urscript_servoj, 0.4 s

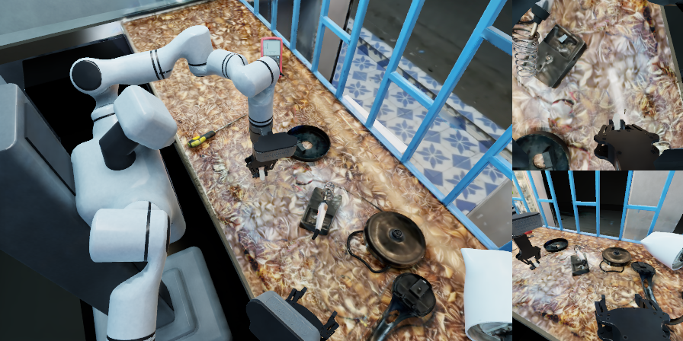R joints -26 79 -20 -103 -72 -103 142, 238 -418 138, 74 30 -60, 39 -92 2, 62. L joints -102 -96 121 59 94 102 -148, 324 -25 34, 3 -1 -100, -98 22 -3, 18. Camera 72 -502 754, 27 54 -80, 90 -44 0
servoj([-0.4452, 1.3846, -0.3557, -1.7974, -1.2498, -1.7943, 2.4740]) # right
rq_move(0) # right
servoj([-1.7875, -1.6804, 2.1087, 1.0281, 1.6492, 1.7861, -2.5834]) # left
rq_move(180) # left

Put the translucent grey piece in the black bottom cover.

servoj([-1.7333, -1.5714, 2.0948, 0.9971, 1.6927, 1.7485, -2.5658]) # left
rq_move(234) # left
